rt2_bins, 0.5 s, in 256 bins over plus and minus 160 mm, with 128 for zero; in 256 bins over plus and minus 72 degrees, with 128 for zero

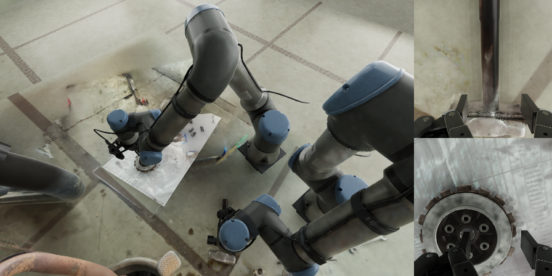R 460 -527 43, 0 0 -100, 14 -99 0, 57. L 384 24 62, 0 0 -100, -73 68 0, 60. Camera 472 21 941, -32 -41 -86, -79 61 0

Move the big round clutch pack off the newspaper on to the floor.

0 127 127 124 129 128 129 87 128 128 128 128 128 128 79
